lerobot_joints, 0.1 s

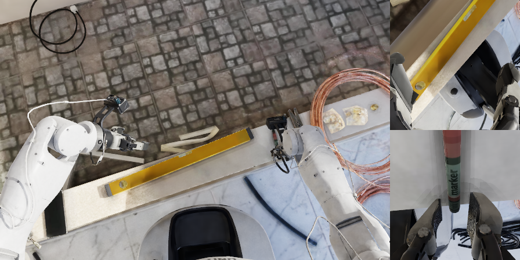R joints -67 -66 66 -57 -60 4 65, 350 -316 14, 0 0 -100, 6 -100 0, 29. L joints 53 -50 -45 -79 14 -11 -65, 415 182 216, 5 -53 -85, -44 -77 45, 94. Camera 225 15 1099, 23 -2 -97, -11 -99 0
{"right_j1.pos": -66.8, "right_j2.pos": -66.4, "right_j3.pos": 66.1, "right_j4.pos": -56.7, "right_j5.pos": -60.0, "right_j6.pos": 4.0, "right_j7.pos": 65.3, "right_grip.pos": 25, "left_j1.pos": 52.6, "left_j2.pos": -50.1, "left_j3.pos": -45.0, "left_j4.pos": -79.4, "left_j5.pos": 14.2, "left_j6.pos": -10.7, "left_j7.pos": -64.7, "left_grip.pos": 79}

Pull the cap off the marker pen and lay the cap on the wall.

{"right_j1.pos": -66.9, "right_j2.pos": -66.3, "right_j3.pos": 66.1, "right_j4.pos": -56.8, "right_j5.pos": -60.0, "right_j6.pos": 4.0, "right_j7.pos": 65.2, "right_grip.pos": 23, "left_j1.pos": 52.6, "left_j2.pos": -50.1, "left_j3.pos": -45.0, "left_j4.pos": -79.4, "left_j5.pos": 14.2, "left_j6.pos": -10.7, "left_j7.pos": -64.7, "left_grip.pos": 78}
